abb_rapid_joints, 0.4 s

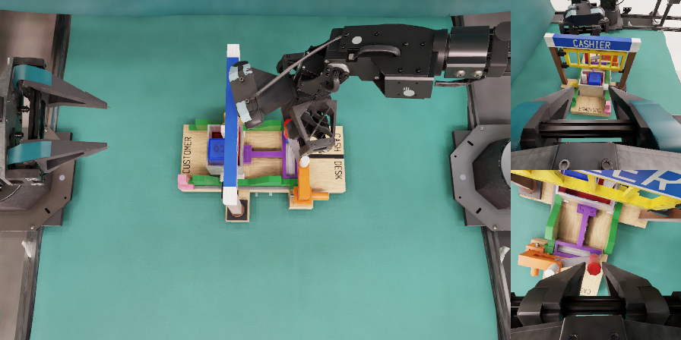R joints -14 10 12 7 58 -30, 73 -48 115, -6 19 -98, 97 23 -1, 18. L joints 8 -65 65 -9 21 10, 25 217 248, 8 -93 -36, -100 -8 0, 49. Camera -130 10 673, 22 0 -98, 0 -100 0
T_ROB_R: MoveAbsJ [-13.8,9.9,12.3,7.3,57.9,-29.8], vmax, fine, tool0;
T_ROB_R: g_MoveTo 18.5;
T_ROB_L: MoveAbsJ [7.7,-64.6,64.6,-8.9,21.3,9.6], vmax, fine, tool0;
T_ROB_L: g_MoveTo 48.7;

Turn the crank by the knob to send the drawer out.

T_ROB_R: MoveAbsJ [-12.5,10.8,10.9,8.0,56.6,-29.2], vmax, fine, tool0;
T_ROB_R: g_MoveTo 0.0;
T_ROB_L: g_MoveTo 49.1;
